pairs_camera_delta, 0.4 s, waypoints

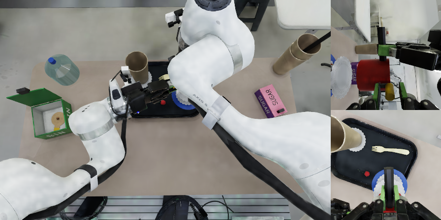R 68 -158 699, -5 13 99, 92 -39 10, 17. L 34 -83 670, 92 -39 10, -1 -25 -97, 36. Camera 875, -1 -25 -97

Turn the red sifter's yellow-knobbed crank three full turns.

R: position x=+0 y=+0 z=+0 grip=-17 | L: position x=+0 y=+1 z=+0 rotation rx=+0.0 ry=-0.1 rz=-0.5 grip=-36
